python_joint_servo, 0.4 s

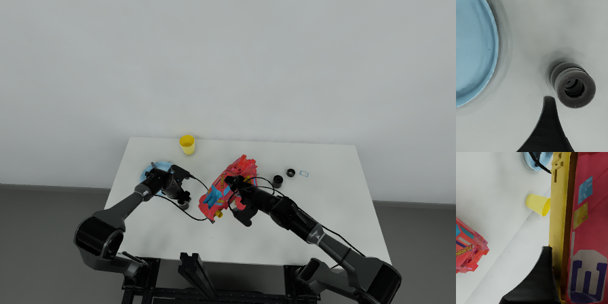R joints 49 67 -52 0 20 -107, 241 -36 288, 60 64 -48, 10 53 84, 64. L joints -21 87 -54 -4 50 8, 273 185 107, 16 -8 -98, -46 -89 0, 57. Camera -134 -39 1023, 57 3 -82, 5 -100 -1
right.servo_j([0.850, 1.168, -0.899, -0.005, 0.357, -1.870])
right.gripper.move(0.064)
left.servo_j([-0.367, 1.523, -0.940, -0.073, 0.881, 0.142])
left.gripper.move(0.057)

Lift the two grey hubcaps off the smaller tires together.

right.gripper.move(0.050)
left.servo_j([-0.370, 1.532, -0.929, -0.071, 0.871, 0.142])
left.gripper.move(0.056)
